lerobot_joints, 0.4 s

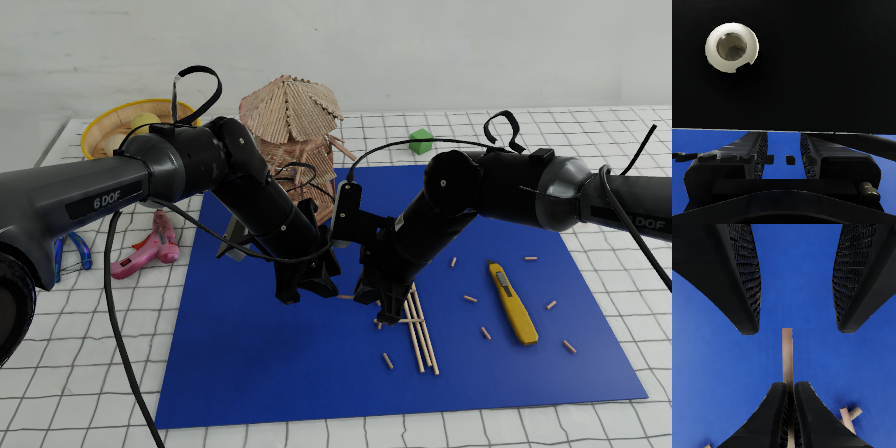R joints 35 113 -81 23 48 -57, 315 16 70, 3 39 -92, 99 -14 -2, 3. L joints -23 109 -78 -33 60 -87, 326 62 90, -8 -49 -87, -99 14 2, 25. Camera 27 60 535, 66 -2 -75, -3 -100 0
{"right_j1.pos": 35.2, "right_j2.pos": 113.2, "right_j3.pos": -80.8, "right_j4.pos": 22.9, "right_j5.pos": 47.6, "right_j6.pos": -57.1, "right_grip.pos": 3, "left_j1.pos": -22.7, "left_j2.pos": 109.0, "left_j3.pos": -77.9, "left_j4.pos": -33.5, "left_j5.pos": 60.2, "left_j6.pos": -87.1, "left_grip.pos": 25}

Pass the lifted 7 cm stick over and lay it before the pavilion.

{"right_j1.pos": 35.2, "right_j2.pos": 113.2, "right_j3.pos": -80.8, "right_j4.pos": 22.9, "right_j5.pos": 47.6, "right_j6.pos": -57.1, "right_grip.pos": 0, "left_j1.pos": -24.2, "left_j2.pos": 111.0, "left_j3.pos": -76.5, "left_j4.pos": -34.5, "left_j5.pos": 57.5, "left_j6.pos": -86.4, "left_grip.pos": 24}
